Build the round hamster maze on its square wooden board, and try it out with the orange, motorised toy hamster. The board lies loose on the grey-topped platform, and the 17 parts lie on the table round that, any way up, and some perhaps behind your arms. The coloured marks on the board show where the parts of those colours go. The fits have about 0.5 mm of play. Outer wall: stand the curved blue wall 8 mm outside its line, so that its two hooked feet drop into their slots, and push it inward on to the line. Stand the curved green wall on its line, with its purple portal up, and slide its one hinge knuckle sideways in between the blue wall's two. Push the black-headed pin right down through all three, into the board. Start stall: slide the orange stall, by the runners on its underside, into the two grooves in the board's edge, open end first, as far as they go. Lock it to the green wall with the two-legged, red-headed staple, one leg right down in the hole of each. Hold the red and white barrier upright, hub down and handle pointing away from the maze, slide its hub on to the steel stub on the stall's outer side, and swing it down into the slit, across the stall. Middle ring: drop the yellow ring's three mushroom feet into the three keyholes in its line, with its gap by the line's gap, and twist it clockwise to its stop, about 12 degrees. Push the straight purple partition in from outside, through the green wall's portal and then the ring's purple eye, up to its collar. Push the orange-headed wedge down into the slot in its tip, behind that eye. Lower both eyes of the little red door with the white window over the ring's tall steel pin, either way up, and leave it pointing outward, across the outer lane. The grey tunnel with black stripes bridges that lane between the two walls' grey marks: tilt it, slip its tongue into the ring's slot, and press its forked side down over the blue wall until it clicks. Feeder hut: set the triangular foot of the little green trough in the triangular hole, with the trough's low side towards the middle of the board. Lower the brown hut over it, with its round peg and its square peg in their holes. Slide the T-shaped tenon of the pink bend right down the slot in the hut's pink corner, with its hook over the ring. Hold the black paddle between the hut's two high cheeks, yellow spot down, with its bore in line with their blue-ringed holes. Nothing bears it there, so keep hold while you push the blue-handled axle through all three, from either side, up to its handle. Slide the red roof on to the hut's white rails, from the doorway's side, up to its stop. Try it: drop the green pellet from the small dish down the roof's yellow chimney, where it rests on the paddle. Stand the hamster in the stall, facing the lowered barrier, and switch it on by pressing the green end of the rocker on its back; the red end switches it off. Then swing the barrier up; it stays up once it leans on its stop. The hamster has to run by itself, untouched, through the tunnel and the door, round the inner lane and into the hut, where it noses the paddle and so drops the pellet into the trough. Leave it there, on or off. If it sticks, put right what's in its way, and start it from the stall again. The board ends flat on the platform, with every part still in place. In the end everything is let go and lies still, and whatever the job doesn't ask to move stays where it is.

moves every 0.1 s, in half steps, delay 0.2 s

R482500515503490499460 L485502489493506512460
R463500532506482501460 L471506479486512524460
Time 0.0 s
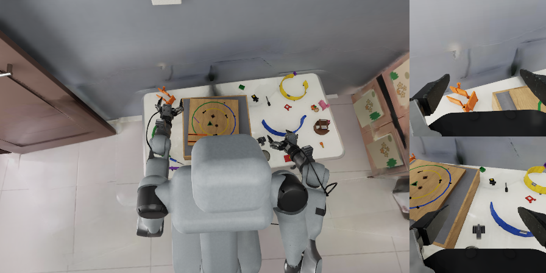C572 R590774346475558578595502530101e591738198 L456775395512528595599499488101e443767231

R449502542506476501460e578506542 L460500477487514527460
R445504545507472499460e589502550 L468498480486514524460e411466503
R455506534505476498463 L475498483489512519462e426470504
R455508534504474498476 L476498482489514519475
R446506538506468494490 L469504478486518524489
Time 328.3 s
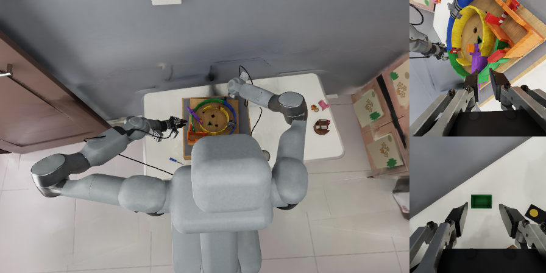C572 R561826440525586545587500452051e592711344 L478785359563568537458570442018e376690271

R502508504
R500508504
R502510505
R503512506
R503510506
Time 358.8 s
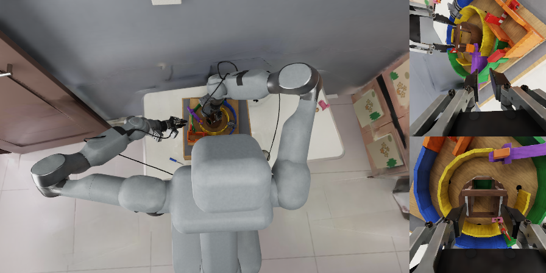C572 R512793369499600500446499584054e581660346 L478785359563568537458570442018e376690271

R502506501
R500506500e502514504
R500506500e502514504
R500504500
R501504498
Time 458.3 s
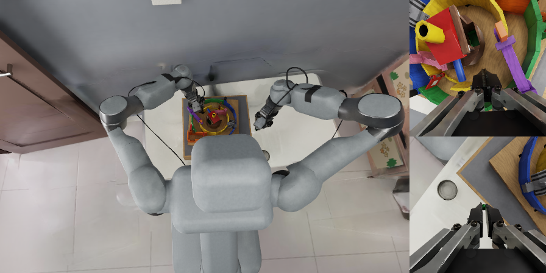C572 R566783348484598486427497568009e632655314 L499799378528595484409522466000e416699330

R466484524500506500500
R464492523502506501500
R448496528500514500500
R432492535499514502500
R459496523500508500500
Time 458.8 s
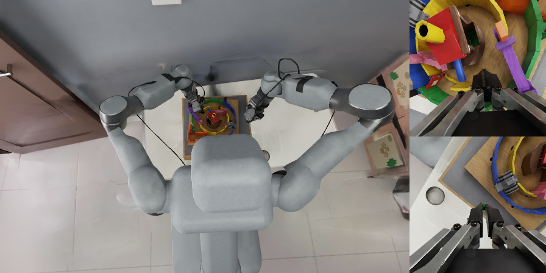C572 R554778356483598488435497576009e624652320 L499799378528595484409522466000e416699330

R459498523500508500500
R442496525499512502500
R429494531499514502500
R459496520499508502500
R458498518499508502500
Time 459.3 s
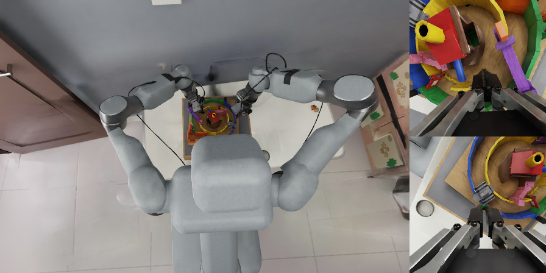C572 R540777362481598489443498582009e615652328 L499799378528595484409522466000e416699330

R441496519499514502500
R425494522499514502500
R454496516499508502500
R461498512499506502500
R454500513497510501500
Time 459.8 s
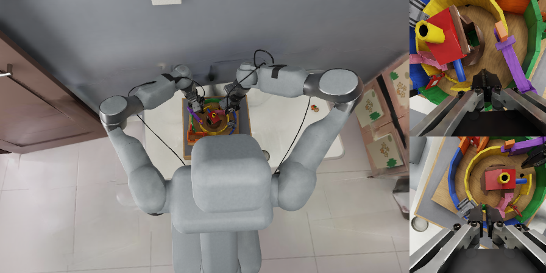C572 R526776366479597490452499588009e606654335 L499799378528595484409522466000e416699330

R449498513499508502500e475518520
R459498511499506502500e484518516
R468500507499506502500
R480500503
R486506504
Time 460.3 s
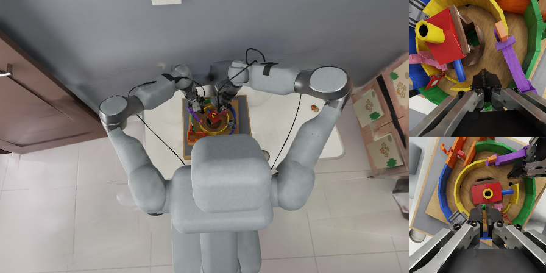C572 R516776369478597490458500591009e601657339 L499799378528595484409522466000e416699330

R486510504499502502500
R488512500
R490510501
R490510501500502500500
R489510503
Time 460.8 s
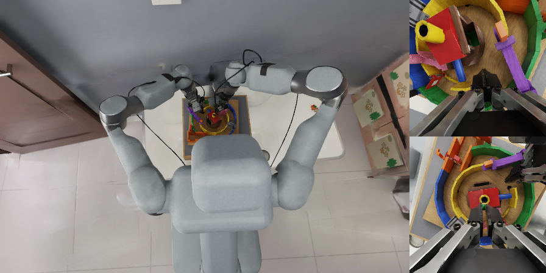C572 R514778369477597489460501592009e599658340 L499799378528595484409522466000e416699330

R490510501
R492504502
R495500502
R495498502
R495498502
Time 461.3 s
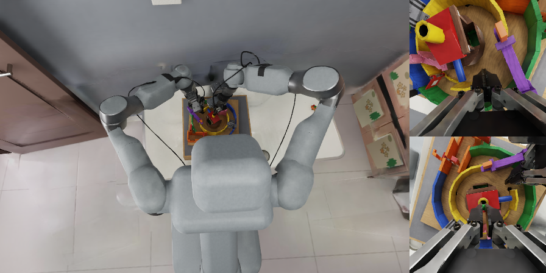C572 R512780369477597489461501592009e598660341 L499799378528595484409522466000e416699330

R496500502
R499500502
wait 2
R498504499
R498510499
R499508497
R499510497
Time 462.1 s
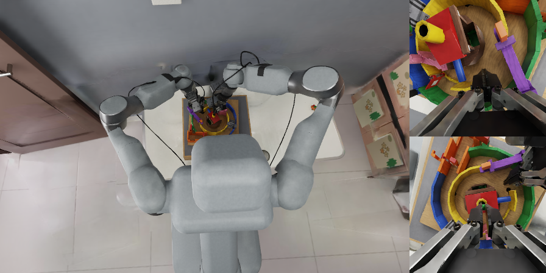C572 R512781369477597490461500592009e598660341 L499799378528595484409522466000e416699330

R500512500
R501510498
R500504500
hold
hold
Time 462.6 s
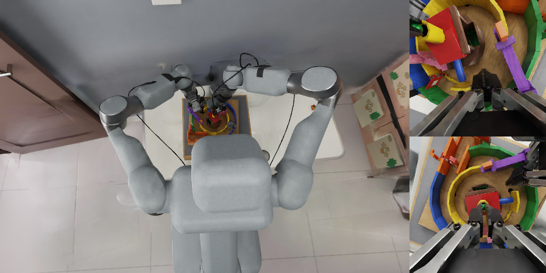C572 R511783369477597489461501592009e597661342 L499799378528595484409522466000e416699330

hold
R502500501500500500517
R502500501500500500517
R502500501500500500512
hold
hold
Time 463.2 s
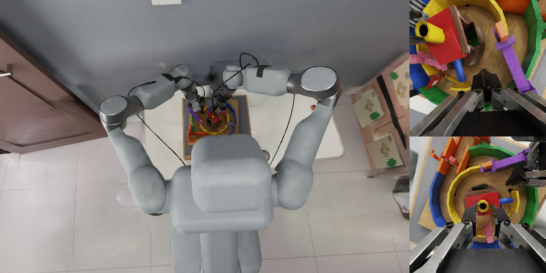C572 R511783369477597489461500592023e597661342 L499799378528595484409522466000e416699330

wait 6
R502492501
R503482502
R506466506
R509454505
R523464508506496501500
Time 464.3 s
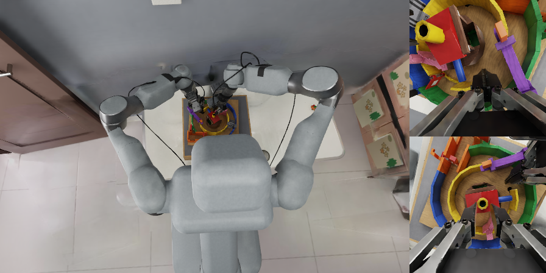C572 R512781369477597489461501592024e599660341 L499799378528595484409522466000e416699330

R538480510511490501500
R556500506514484499519
R565512507517482498519
R557514505514484499513
R555516504514484499500
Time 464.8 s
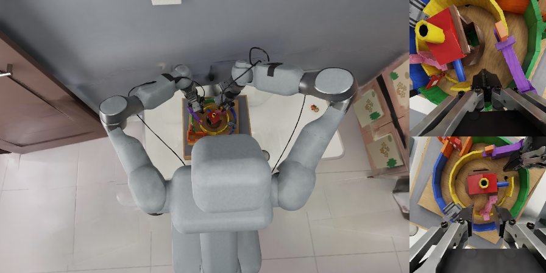C572 R522776373477597496453492588035e606655336 L499799378528595484409522466000e416699330

R561516507517482498500
R562516505514484499500
R562516505515482497500e544508472
R565518507516480495500
R549516503513484498500
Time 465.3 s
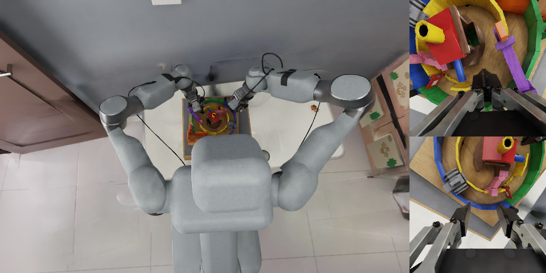C572 R539780376479597508439481577043e616655329 L499799378528595484409522466000e416699330

R551516503511484497500
R559518506512480495500
R565520507515482494500
R564518509512482495500
R563518506510482494500
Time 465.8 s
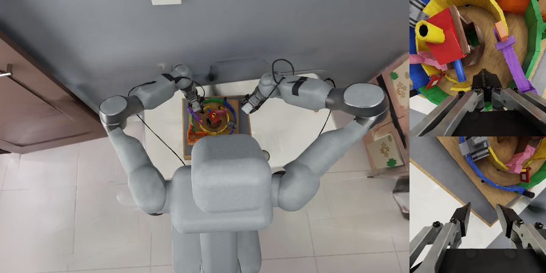C572 R555785379481597518426474562043e625656322 L499799378528595484409522466000e416699330

R567518512513482493500
R566520510513480493500
R565520507511480493500
R558516507508484493500
R559516510508484493500
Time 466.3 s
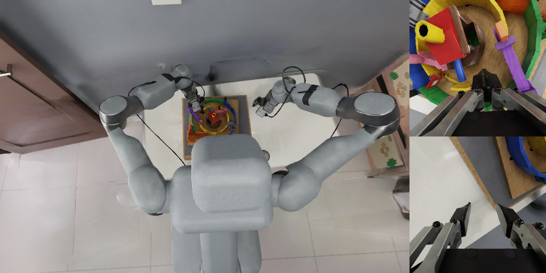C572 R573790381483595525414473543043e632658315 L499799378528595484409522466000e416699330

R564518513509482492500
R567520512509484492500
R567520512508482493500
R568520511507482492500
R571520513506484490500
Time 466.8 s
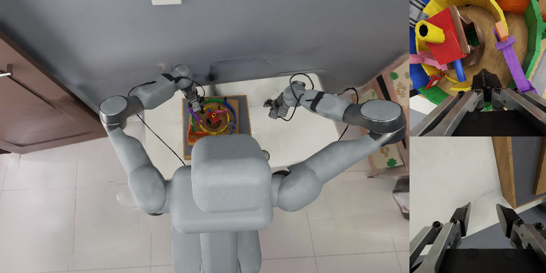C572 R590795384485594531406477525043e637660309 L499799378528595484409522466000e416699330

R568518513506482490500
R568520513506480490500
R563520510505482491500
R561520509505484491500e509514492
R568520511503482490500
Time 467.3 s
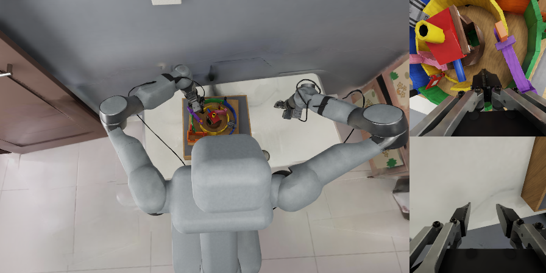C572 R607800388487593534401485506043e639663306 L499799378528595484409522466000e416699330

R568522511503482490500
R571520513503482490500
R570522510501482489500
R569520512501482489500
R566520514501482489500
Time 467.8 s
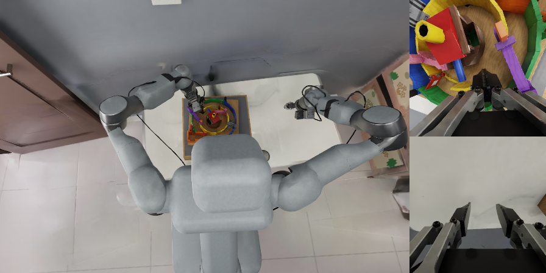C572 R624805391489593535401493487043e640665306 L499799378528595484409522466000e416699330

R570522514502480488500
R568522513500482488500
R568522511499482490500
R570520514500480488500
R574522512498482487500
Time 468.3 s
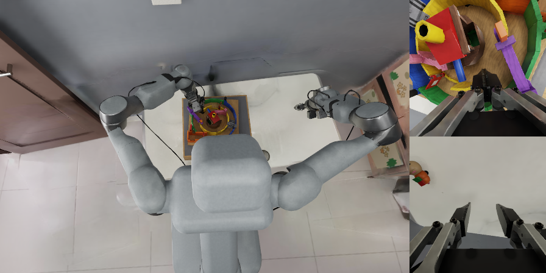C572 R641811394492594534405503469043e638668311 L499799378528595484409522466000e416699330

R571522513497480489500
R572522515498478487500
R567520512498480487500
R559520510496482491500
R553520512498484492500
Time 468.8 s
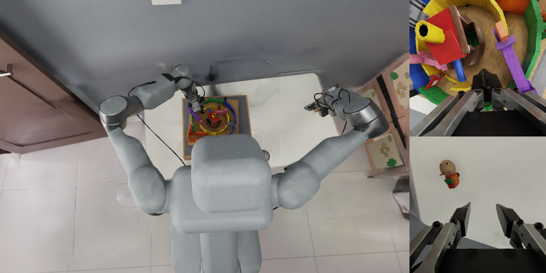C572 R659816397495595531413511452043e634675319 L499799378528595484409522466000e416699330

R549516511498488492500
R536514509497490494500
R525510512498492495500
R517512510499494497500
R509512508
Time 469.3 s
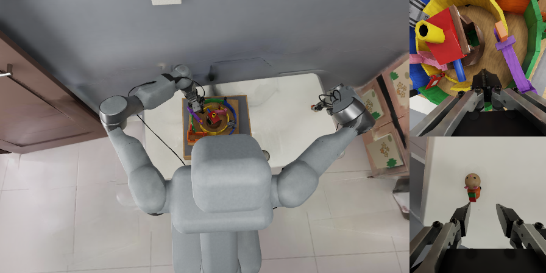C572 R671820399498596528420515441043e630684324 L499799378528595484409522466000e416699330

R508512507500496500500
R503510506
R502510508500496500500
R502510508
R502510508499498497500
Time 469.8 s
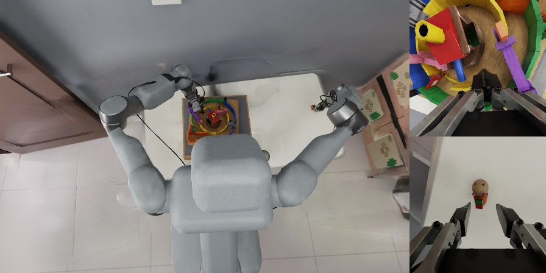C572 R674823400498596527423515438043e629689325 L499799378528595484409522466000e416699330

R502506505
R495502504
hold
R496502502
R496502502
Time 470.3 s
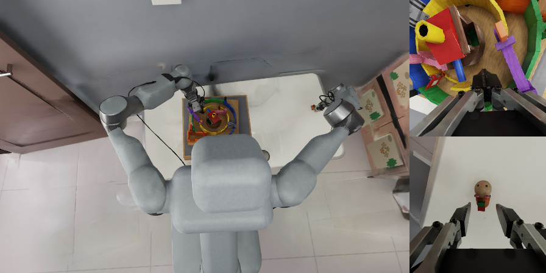C572 R675824401499596526424516437043e628692326 L499799378528595484409522466000e416699330

R496500502
R495500502
R495500502
R495502502
R496502502
R496500502
R494500503
R494500503
R495500502
